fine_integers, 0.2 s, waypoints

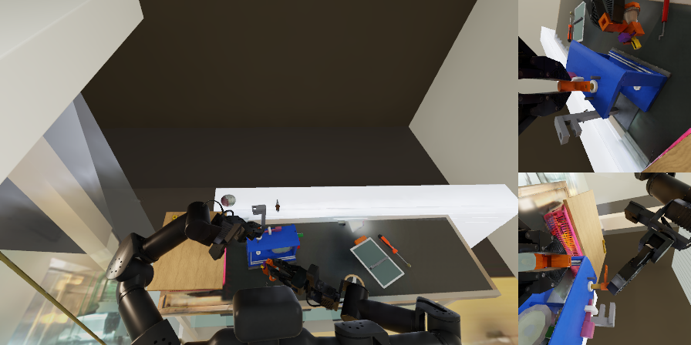R 354 -56 162, 58 80 -17, 80 -59 -4, 20. L 472 -14 239, 43 -56 -71, 80 60 0, 18. Camera -85 24 1179, 68 -4 -73, -3 -100 2
35410,-5608,16234,-18278,-8779,-15006,2006,47199,-1373,23900,10765,21482,-4410,1772

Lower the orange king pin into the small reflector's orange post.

38249,-4379,13542,-18206,-9253,-15268,0,47192,-1376,23886,10762,21492,-4429,0
